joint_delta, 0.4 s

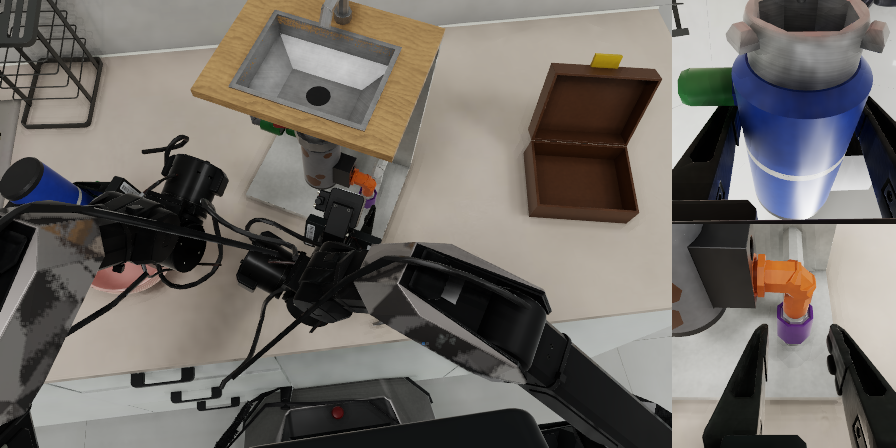R joints 56 146 -92 23 -69 75, 376 -56 93, 82 -46 -34, -49 -87 0, 33. L joints -28 122 -68 21 76 99, 384 315 185, 49 84 -23, -87 49 -7, 56. Camera 54 20 763, 41 -6 -91, -14 -99 0

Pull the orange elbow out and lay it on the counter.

R477537469490468495499 L500500500500500500489
